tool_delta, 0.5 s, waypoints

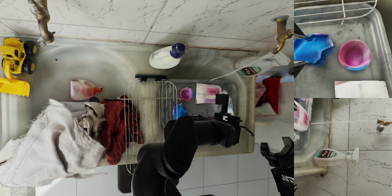R 657 537 -177, -15 25 96, 99 2 15, 107. L 361 696 -109, -31 94 11, 94 32 -9, 39. Camera 717, 21 98 -2, 98 -21 0

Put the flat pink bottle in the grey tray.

R500500500 L532429493499500470546
